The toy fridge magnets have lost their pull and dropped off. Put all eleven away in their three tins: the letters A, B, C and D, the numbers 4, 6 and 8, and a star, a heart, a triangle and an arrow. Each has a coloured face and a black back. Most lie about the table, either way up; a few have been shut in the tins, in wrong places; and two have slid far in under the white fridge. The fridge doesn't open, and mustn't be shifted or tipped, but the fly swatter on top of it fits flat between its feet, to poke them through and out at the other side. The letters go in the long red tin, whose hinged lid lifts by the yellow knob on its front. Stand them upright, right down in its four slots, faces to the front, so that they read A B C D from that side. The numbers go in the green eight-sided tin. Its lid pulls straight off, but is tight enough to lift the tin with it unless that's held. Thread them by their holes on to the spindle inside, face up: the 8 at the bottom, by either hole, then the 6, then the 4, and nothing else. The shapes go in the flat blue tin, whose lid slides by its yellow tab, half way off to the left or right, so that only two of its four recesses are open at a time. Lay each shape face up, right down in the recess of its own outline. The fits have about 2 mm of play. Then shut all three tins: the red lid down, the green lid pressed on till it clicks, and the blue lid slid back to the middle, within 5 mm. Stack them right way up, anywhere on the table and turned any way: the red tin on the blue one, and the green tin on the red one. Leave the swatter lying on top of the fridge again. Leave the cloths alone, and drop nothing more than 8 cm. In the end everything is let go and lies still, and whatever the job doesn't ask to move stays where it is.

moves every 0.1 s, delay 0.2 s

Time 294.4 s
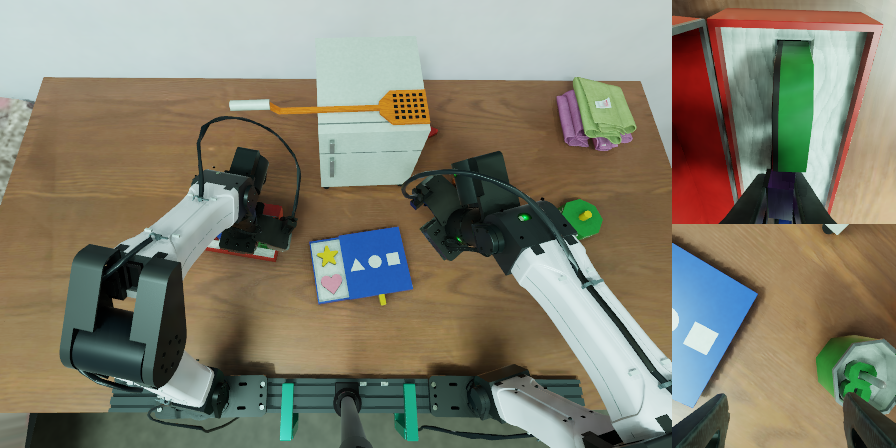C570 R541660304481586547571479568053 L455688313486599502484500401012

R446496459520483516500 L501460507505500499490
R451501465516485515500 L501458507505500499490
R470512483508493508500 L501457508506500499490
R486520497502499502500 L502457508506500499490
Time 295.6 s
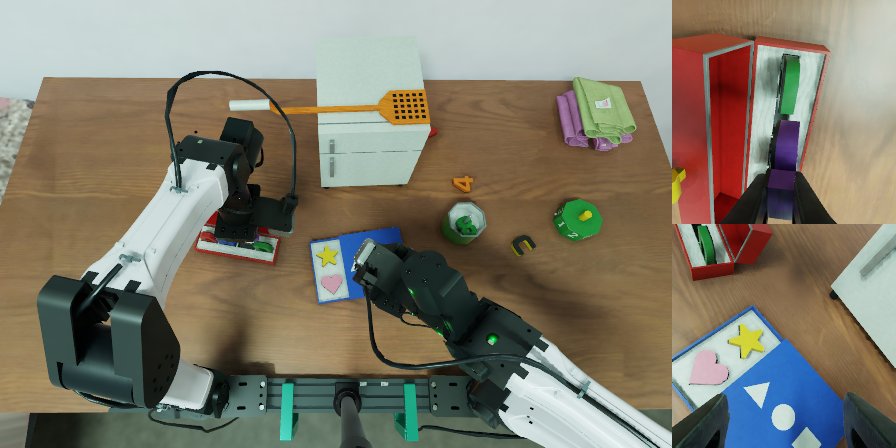C570 R518659292451564559556472578053 L467668310509599494506493400012

L575485485471463463490
L575482485467463464490
L574480486463465466490
L573478486460467468490
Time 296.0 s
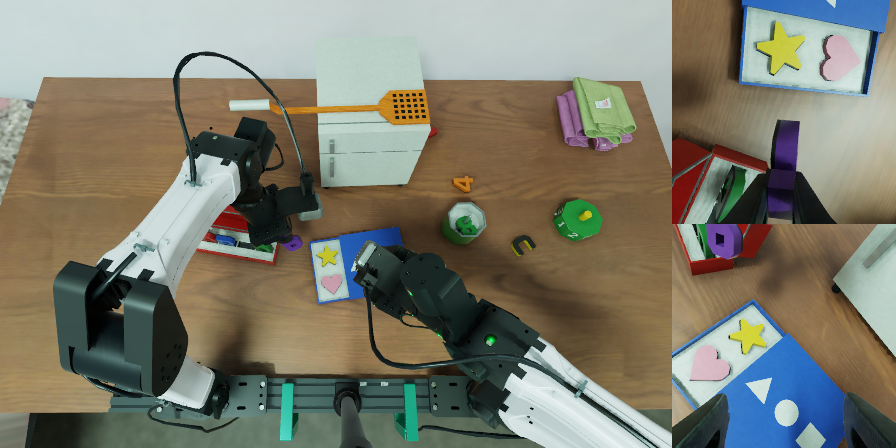C570 R518660292451564559557472577053 L485668305540589480530466411012

L561482488464475473490
L549486487469482479490
L529490489478489486490
L516491492486493491490
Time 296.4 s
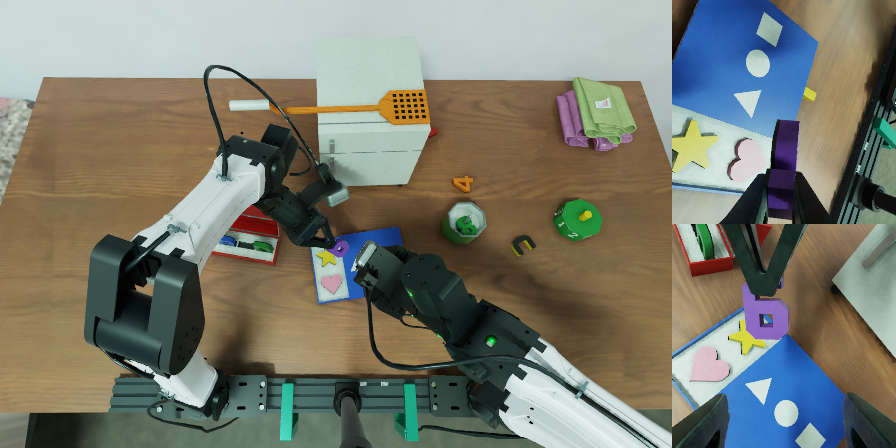C570 R518660292451564559557472577053 L504666302567568469538433436012

L507493496492496494504
L505495497495498495490
L503496497496499496500
L503497497496499496504
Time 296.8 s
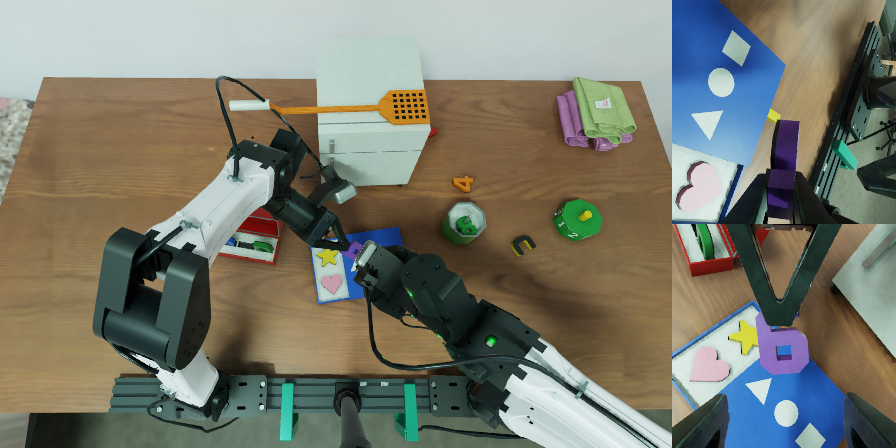C570 R518660292451564559557472577053 L508665301572561467538426445012

L502498497497499497500
L501499498498499498490
hold
L500499501500500500504
